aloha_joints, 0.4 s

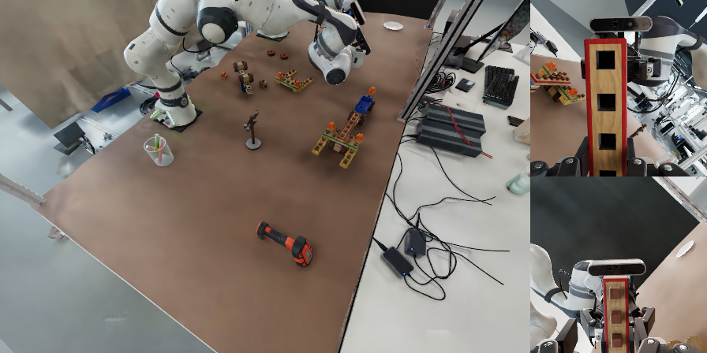R joints 8 50 25 -78 84 113 -79, 600 41 300, -18 98 0, 67 12 -74, 54. L joints -2 24 -19 -122 -107 114 103, 546 116 254, 15 -99 -5, -67 -14 73, 32. Camera 821 -1087 765, -29 48 -83, 87 49 -2
[-0.030, 0.417, -0.334, -2.137, -1.873, 1.992, 1.795, 0.37, 0.148, 0.864, 0.439, -1.367, 1.461, 1.979, -1.383, 0.62]

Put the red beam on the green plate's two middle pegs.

[-0.028, 0.453, -0.342, -2.113, -1.888, 1.967, 1.800, 0.00, 0.150, 0.888, 0.445, -1.340, 1.457, 2.002, -1.376, 0.62]
